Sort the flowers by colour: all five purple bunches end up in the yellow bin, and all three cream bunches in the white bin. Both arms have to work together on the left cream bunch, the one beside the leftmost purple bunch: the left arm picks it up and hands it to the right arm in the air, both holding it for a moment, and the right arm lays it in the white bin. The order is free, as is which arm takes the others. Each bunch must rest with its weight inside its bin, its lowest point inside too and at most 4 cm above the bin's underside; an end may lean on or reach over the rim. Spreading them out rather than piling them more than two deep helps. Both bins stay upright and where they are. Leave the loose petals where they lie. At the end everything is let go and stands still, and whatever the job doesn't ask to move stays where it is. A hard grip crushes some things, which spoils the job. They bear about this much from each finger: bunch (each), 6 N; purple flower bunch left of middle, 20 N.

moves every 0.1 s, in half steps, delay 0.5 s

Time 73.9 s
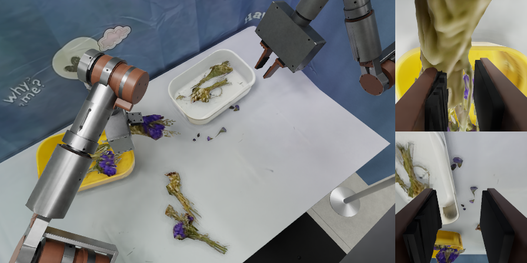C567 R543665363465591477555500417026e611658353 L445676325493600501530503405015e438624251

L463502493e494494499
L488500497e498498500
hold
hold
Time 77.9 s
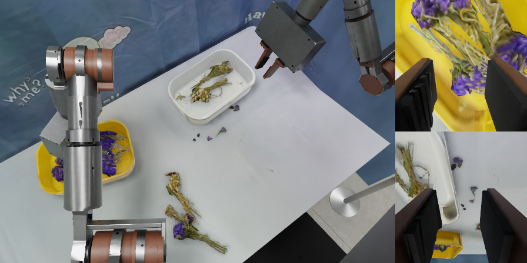C567 R543665363465591477555500417026e611658353 L432673315482598490530515594030e460633254

L504500501502498500500e500504498
L513504496502496502500e503512492
L527512491503492504500e508522485
L544520485505490507500e511534477
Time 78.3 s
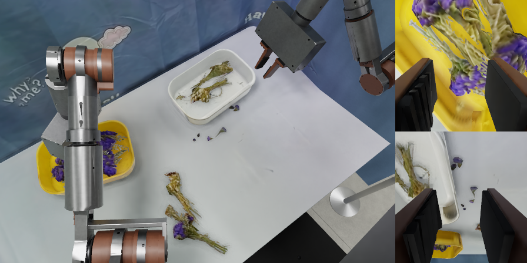C567 R543665363465591477555500417026e611658353 L432673315483598490530515594030e461634253

L559526477505488505500e514542470
L574530471507488505500e517546464
L593534463510488503500e522552456
L605536453508488499500e524554453
L618536442508488497500e527554447
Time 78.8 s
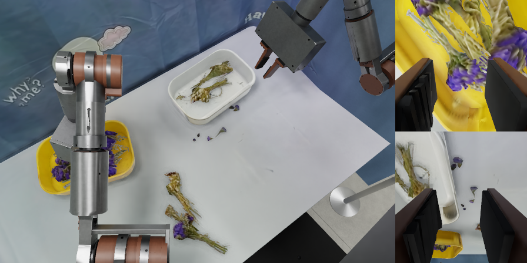C567 R543665363465591477555500417026e611658353 L440676313480598492522512597030e463639249

L628536432509490493500e531552443
L629532424507492489500e532550442
L630526416506492487500e534544442
L622520413504492484500e533538444
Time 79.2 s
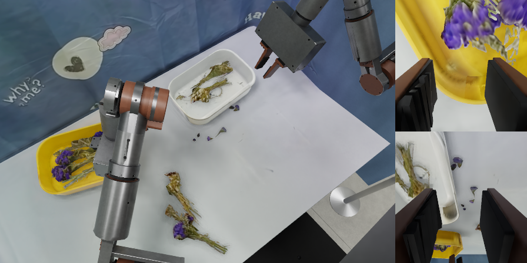C567 R543665363465591477555500417026e611658353 L461682305480598497512505599030e468649240

L612512411502494484500e533534446
L597506418500496484500e530526453
L577502431498496486500e523520463
L555500445497496490500e518514472
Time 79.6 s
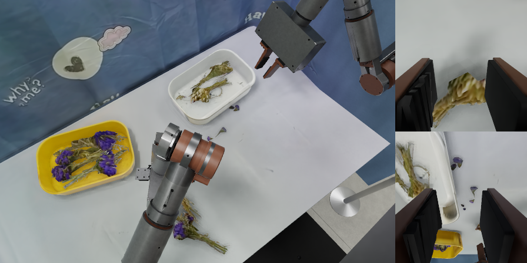C567 R543665363465591477555500417026e611658353 L485687291487599501504500600030e473658230

L532500468499498494500e510508481
L511500489e505504493
hold
hold
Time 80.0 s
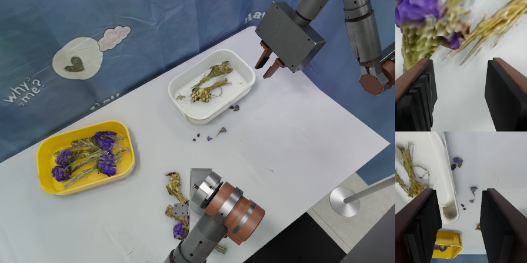C567 R543665363465591477555500417026e611658353 L506689274499600501500499600030e479664221

hold
hold
L501500496500506500500e502502496
L502500486500520500500e506506487
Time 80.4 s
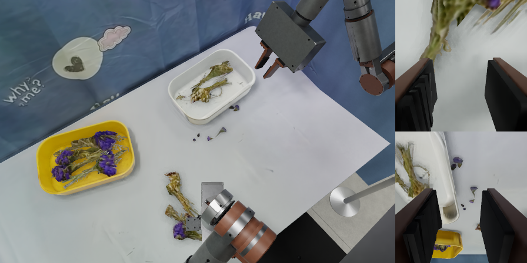C567 R543665363465591477555500417026e611658353 L509689270501600501499499600030e481666218

L501502474500536500500e509510477
L500502468500544500500e512512471
L500500466500544500500e512510471
L502500470500538500500e511508473
L503500480500524500500e508506483
L501500492500510500500e503502492
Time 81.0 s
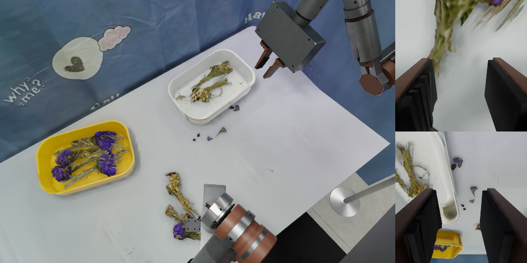C567 R543665363465591477555500417026e611658353 L510689267501600501515499599030e482666215

hold
hold
hold
hold
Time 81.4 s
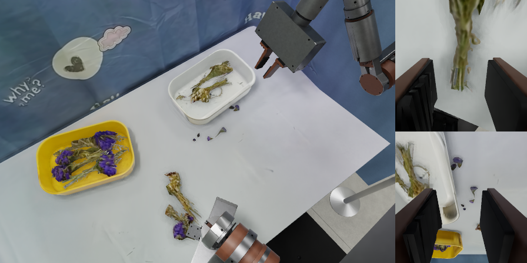C567 R543665363465591477555500417026e611658353 L510689261501600500541499591030e484668211

L502524502500498498500e508506481
L502568502e521514444
L496574498498500500500e524514441
L497536494e512506471
L498508498
hold
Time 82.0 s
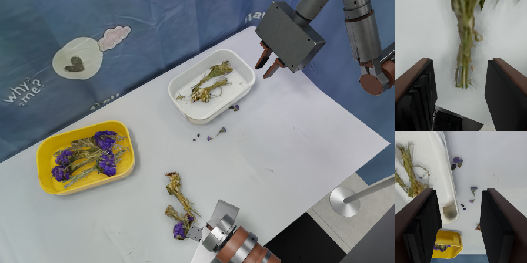C567 R543665363465591477555500417026e611658353 L510690261502600501542498591030e485669208

hold
hold
L500500500500500500483
L500500500500500500483
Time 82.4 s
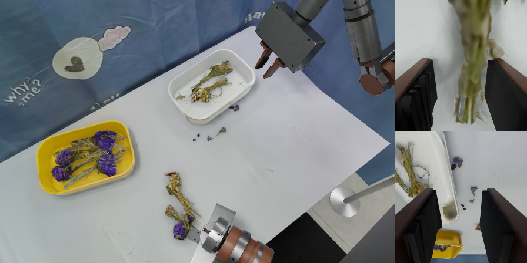C567 R543665363465591477555500417026e611658353 L509700261502600500542500591030e488671201

L502500500500500500494
hold
hold
hold
L500454500
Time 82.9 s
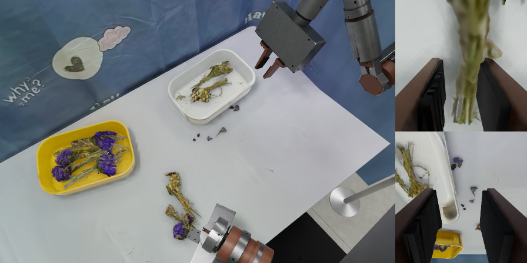C567 R543665363465591477555500417026e611658353 L509700261502600500542500591015e488671201

L500406500
L483406520502484500500
L467418538502468500500
L454432549502464498500
L422434557499464504500e347436608
L451462538501480504500
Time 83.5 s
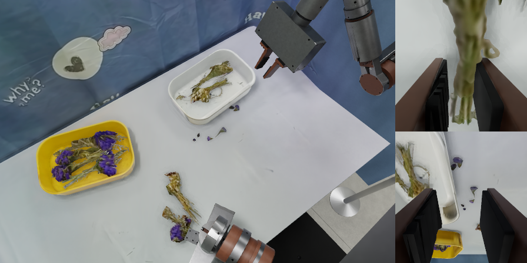C567 R543665363465591477555500417026e611658353 L508689260501600499540501592015e483668210

L488490513
hold
hold
hold
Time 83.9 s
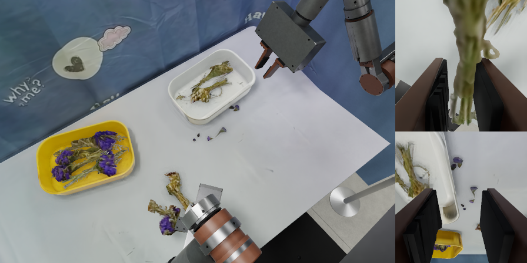C567 R543665363465591477555500417026e611658353 L499676269501600500516500599015e472662224

L497502508e498498504
L485504524500496502500e489492511
L466508546498490504500e477484519
L447512570497486506500e470474526
L429512584498480504500e462468531
L414508592498476502500e458462533
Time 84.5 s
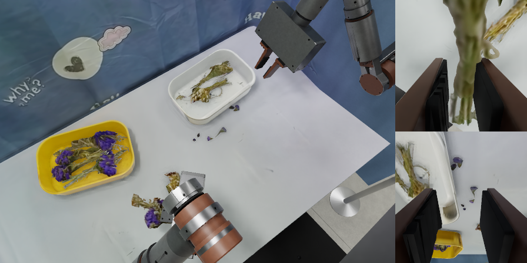C567 R543665363465591477555500417026e611658353 L498675271501600500515500599015e465657230

L397504600500474500500e455454537
L391500597501474496500e453452534
L383496592501472494500e455448535
L384490584503472492500e458448531
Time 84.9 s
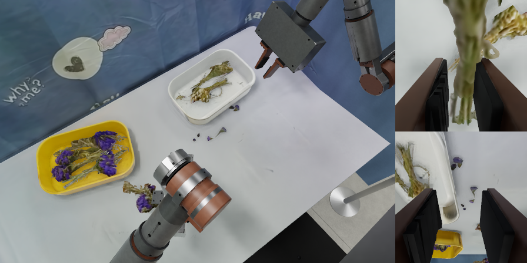C567 R543665363465591477555500417026e611658353 L488677285499600498505502600015e460653234

L394486571505476491500e462450525
L406486559505478489500e467454522
L424486545505480489500e474462517
L444488531505486493500e482472512
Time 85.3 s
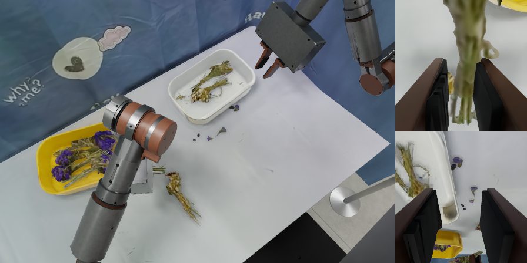C567 R543665363465591477555500417026e611658353 L465678306502600498486502599015e451643241

L467492518502494496500e489484507
L487496506e496492503
hold
hold
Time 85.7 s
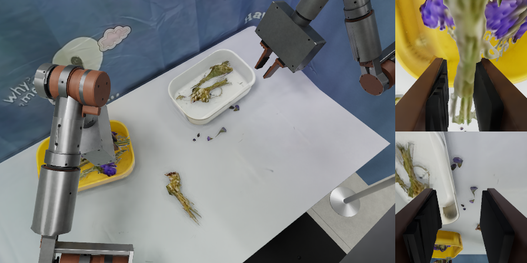C567 R543665363465591477555500417026e611658353 L446676319510599503470500595015e444634246

hold
hold
L502530500503500490500e500512488
L504582501509500473500e496534467
